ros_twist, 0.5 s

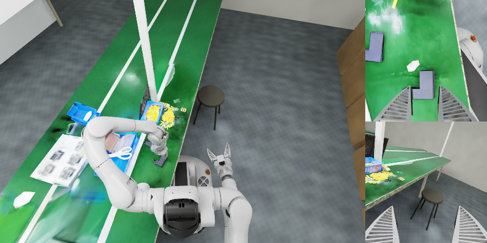R 370 -244 190, 94 4 -34, 14 -95 29, 118. L 369 129 87, 5 2 -100, -43 -90 -3, 51. Camera -166 2 1334, 55 -2 -84, -3 -100 0

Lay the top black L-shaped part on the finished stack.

finished: true
